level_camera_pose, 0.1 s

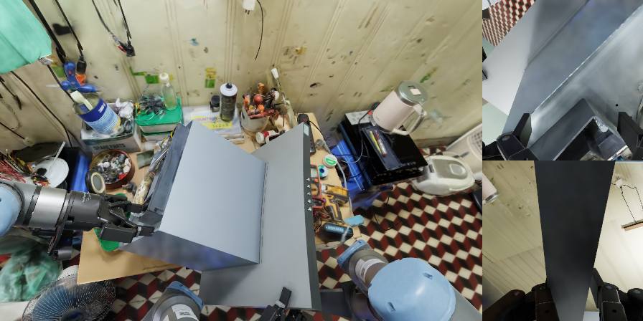R 171 605 -2, 34 -25 90, -82 -54 16, 38. L -160 587 152, 82 58 4, -44 57 69, 88. Camera 979, 8 87 48, 100 -9 0
R543651249534475590418446516038 L460647288582558504456557569088

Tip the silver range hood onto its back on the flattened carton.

R544649252533476591417446516000 L461645289582558504455559567087
